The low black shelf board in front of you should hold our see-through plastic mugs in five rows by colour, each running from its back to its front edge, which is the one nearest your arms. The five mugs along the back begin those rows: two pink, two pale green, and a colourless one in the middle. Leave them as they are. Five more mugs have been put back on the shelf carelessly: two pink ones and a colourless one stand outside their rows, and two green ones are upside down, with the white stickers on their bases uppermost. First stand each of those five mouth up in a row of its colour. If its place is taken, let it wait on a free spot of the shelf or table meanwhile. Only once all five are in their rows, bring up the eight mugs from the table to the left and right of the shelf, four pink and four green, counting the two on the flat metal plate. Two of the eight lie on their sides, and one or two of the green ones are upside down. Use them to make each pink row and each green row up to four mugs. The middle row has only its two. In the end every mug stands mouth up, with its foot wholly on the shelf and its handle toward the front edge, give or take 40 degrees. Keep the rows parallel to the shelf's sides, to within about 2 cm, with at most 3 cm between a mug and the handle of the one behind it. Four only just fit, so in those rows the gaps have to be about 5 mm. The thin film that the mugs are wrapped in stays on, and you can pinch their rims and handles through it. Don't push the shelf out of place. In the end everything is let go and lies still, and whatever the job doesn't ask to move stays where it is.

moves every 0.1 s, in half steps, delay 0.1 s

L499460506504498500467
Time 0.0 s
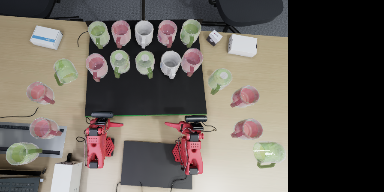C575 R549719276500591542598508483116 L456720279499592540400496507116

L495418514508494499467
L492426543522492500463
L490454563532488499481
L492476547524490498491
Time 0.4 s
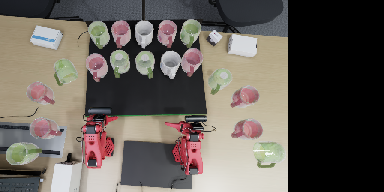C575 R549719276500591542598508483116 L456709284498589546400496504076

L488480547526490500490
L484478564534488499491
L488486545524490498494
L486486543522490498490
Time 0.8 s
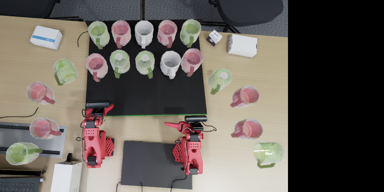C575 R549719276500591542598508483116 L454706295496579562400495499063

L481480562532488499491
L486484543524490498494
L485484537522492500490
L480482548526490500491
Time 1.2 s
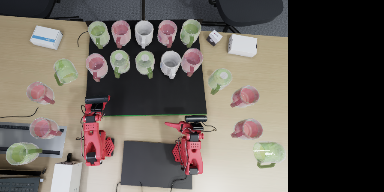C575 R549719276500591542598508483116 L452703304493568573400496494053

L480482546524490500494
L488488525516494499500
L488488521514494499491
L486488523516494499491
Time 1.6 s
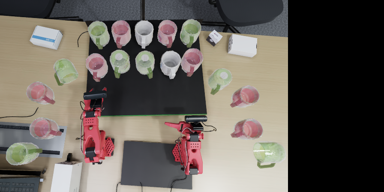C575 R549719276500591542598508483116 L450702311490559580401497490046

L486490523514494499494
L490490519512494499500
L489488517512494499500
L489488515512494499500
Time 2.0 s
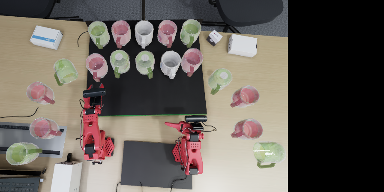C575 R549719276500591542598508483116 L448701315488553584401497488038

L489490515510494499500
L489490515510494499500
L489490511510496499500
L493492507508496499500
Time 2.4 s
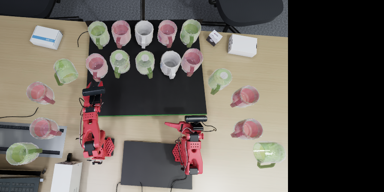C575 R549719276500591542598508483116 L447700318487549586401498487038

L494492503504496498500
L494494501
L494494503
L496496502
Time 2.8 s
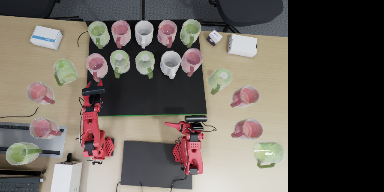C575 R549719276500591542598508483116 L447699319487547587401498486038

L496496500
hold
hold
hold
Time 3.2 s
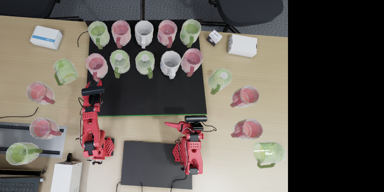C575 R549719276500591542598508483116 L446699319486547587401499485038

hold
L495508512
L490518523502498500500
L490524527
L493522529
L495524529
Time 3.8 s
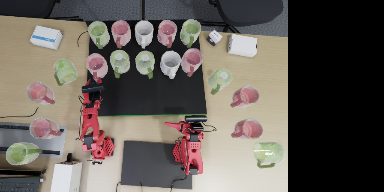C575 R549719276500591542598508483116 L445703323485547587401499484038

L497522528
L497514516
L498502504
L514498503500506500462
